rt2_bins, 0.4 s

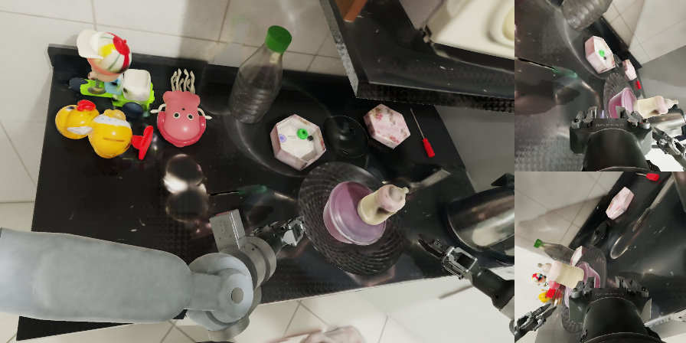R 305 -458 82, 80 41 -44, -11 -63 -77, 43. L 372 -124 85, 48 -72 -51, -11 -62 78, 43. Camera 175 190 690, 43 -35 -83, -16 -94 31

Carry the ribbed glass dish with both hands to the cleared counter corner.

0 153 138 115 128 128 128 148 143 106 113 127 128 128 148
